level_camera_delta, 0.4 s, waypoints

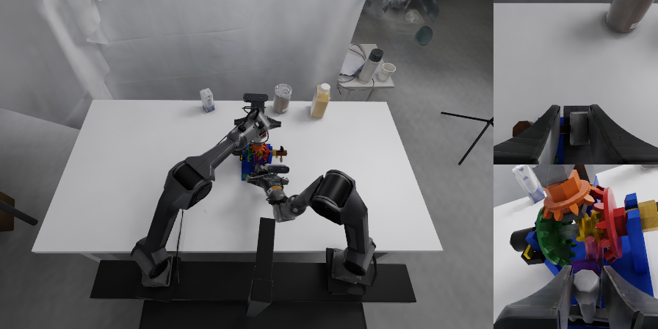R 70 857 513, -28 34 90, 92 36 15, 23. L 52 756 645, 5 76 65, 100 -1 -6, 20. Camera 927, 1 85 52, 100 -2 0

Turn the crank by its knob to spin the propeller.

R498498501500500500499 L484503501498496503489
